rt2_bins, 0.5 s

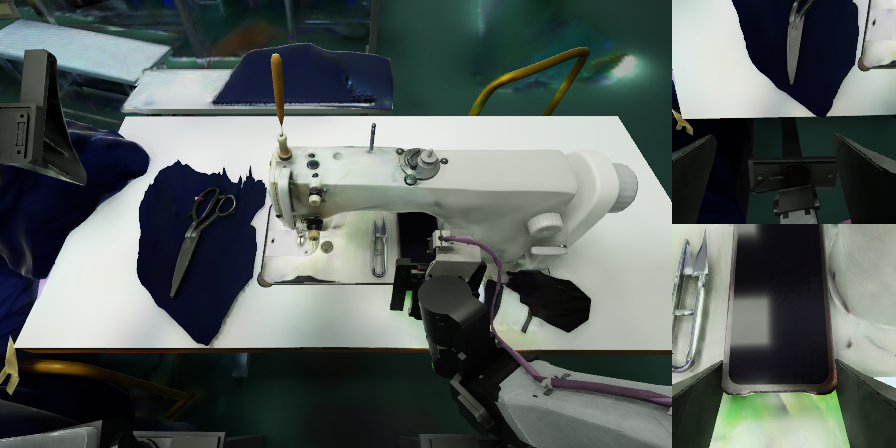R 273 -166 19, 90 -3 -43, -3 -100 0, 78. L 272 295 298, 43 -2 -90, 0 -100 2, 87. Camera 52 -19 558, 52 1 -86, 1 -100 -1

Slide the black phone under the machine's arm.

0 138 129 128 128 125 127 148 128 128 128 128 128 128 0
